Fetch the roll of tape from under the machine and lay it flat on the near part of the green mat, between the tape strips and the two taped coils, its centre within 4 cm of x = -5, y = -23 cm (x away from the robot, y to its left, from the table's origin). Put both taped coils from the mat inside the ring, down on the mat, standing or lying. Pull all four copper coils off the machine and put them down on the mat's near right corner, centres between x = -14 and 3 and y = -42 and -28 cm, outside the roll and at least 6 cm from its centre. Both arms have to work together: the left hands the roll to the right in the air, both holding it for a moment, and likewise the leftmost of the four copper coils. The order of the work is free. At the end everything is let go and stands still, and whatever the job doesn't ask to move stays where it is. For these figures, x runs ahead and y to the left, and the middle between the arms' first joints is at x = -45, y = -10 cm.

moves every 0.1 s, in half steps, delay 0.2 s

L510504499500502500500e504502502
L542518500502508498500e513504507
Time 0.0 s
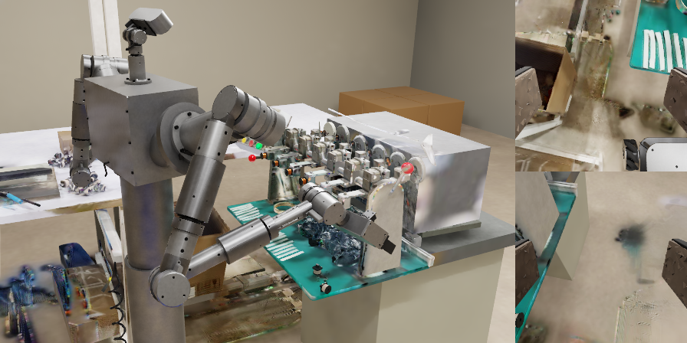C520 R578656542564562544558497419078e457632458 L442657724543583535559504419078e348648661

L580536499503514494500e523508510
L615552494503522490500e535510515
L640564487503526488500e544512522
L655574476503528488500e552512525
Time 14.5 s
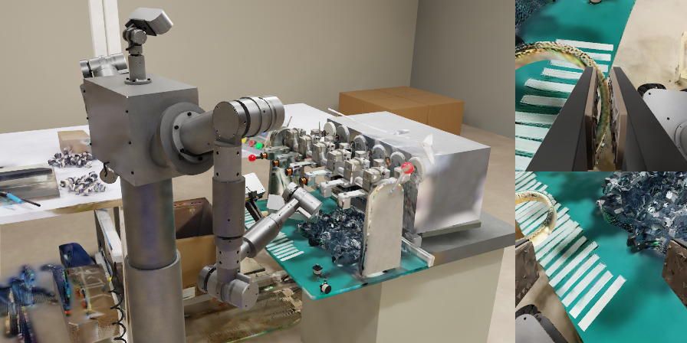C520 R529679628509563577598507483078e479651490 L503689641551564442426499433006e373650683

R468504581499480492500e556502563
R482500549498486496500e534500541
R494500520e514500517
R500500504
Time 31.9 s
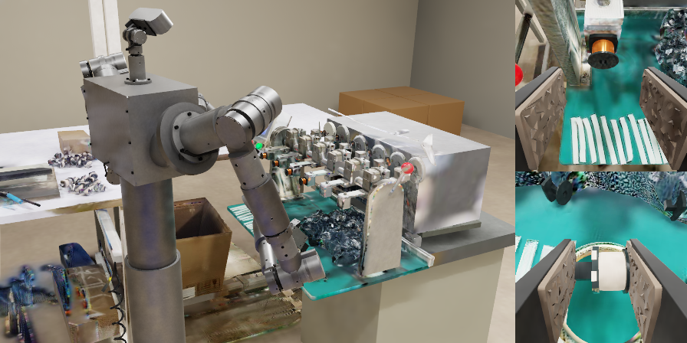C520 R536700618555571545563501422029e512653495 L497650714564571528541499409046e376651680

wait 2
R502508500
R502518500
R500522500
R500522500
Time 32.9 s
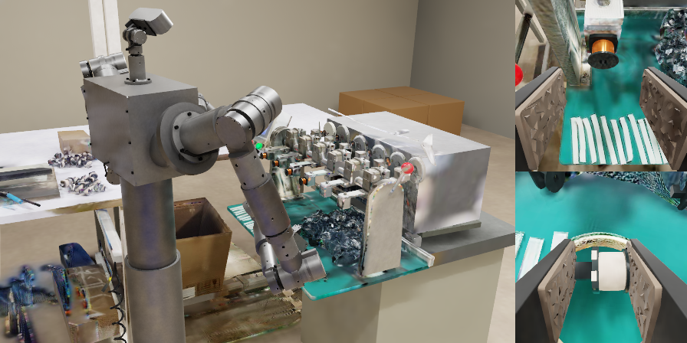C520 R537705618555570545563500422029e513653494 L497650714564571528541499409046e376651680

R500508500500500500514
R500502500500500500510
hold
hold
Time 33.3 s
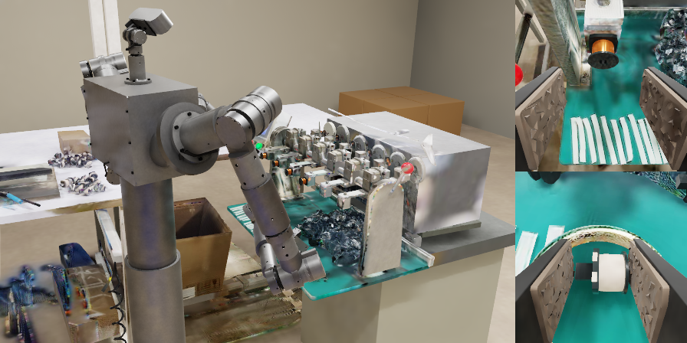C520 R537708618555570545563500422037e512653494 L497650714564571528541499409046e376651680

hold
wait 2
R500488500
R498476498
R498472500
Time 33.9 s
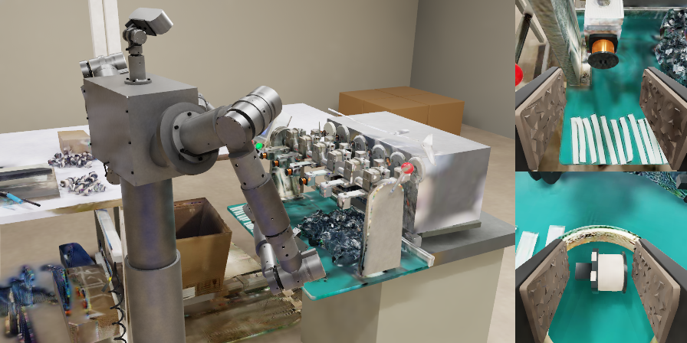C520 R537707618555570545563500422039e512653494 L497650714564571528541499409046e376651680

R500476500
R500476500500500500508
R498474498500500500508
R496472498
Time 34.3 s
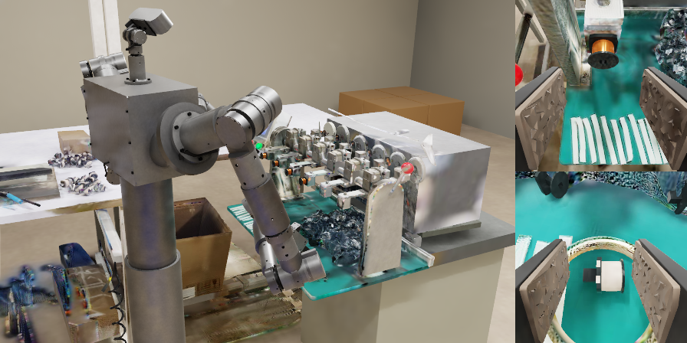C520 R536702618555570545563501422041e512653495 L497650714564571528541499409046e376651680

R496474498
R498484500
R500496500
hold
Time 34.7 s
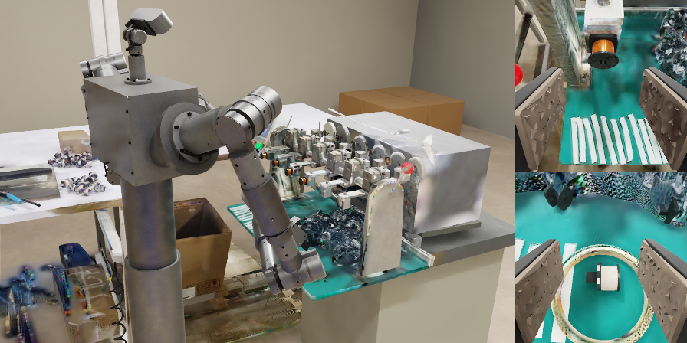C520 R536697617555570545562501422046e512653495 L497650714564571528541499409046e376651680

hold
R505500494e515496491
R516500475502494498500e553486469
R529500450504488496500e596468436
R535508425502486496500e620448419
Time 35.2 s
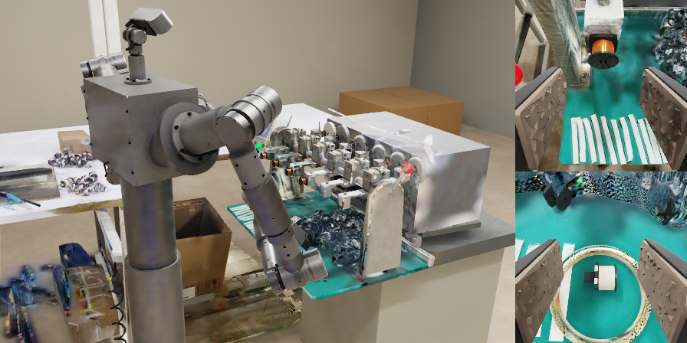C520 R536697616555570545563501423046e516651493 L497650714564571528541499409046e376651680

R532514409498484498500e620434417
R526516410494488501500e599432427
R518512435494494501500e560452453
R508504475e524480480
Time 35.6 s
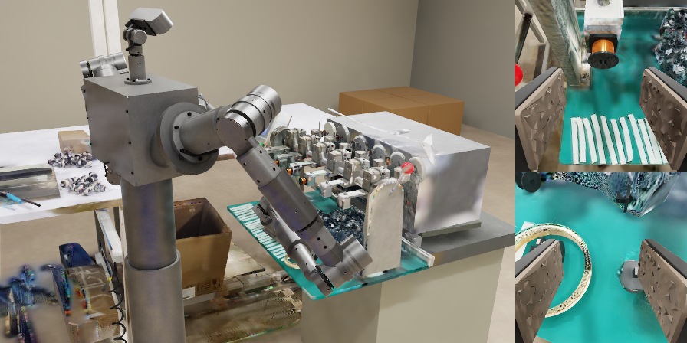C520 R542699600550570551571501429046e537642479 L497650714564571528541499409046e376651680

R503502494
hold
hold
hold
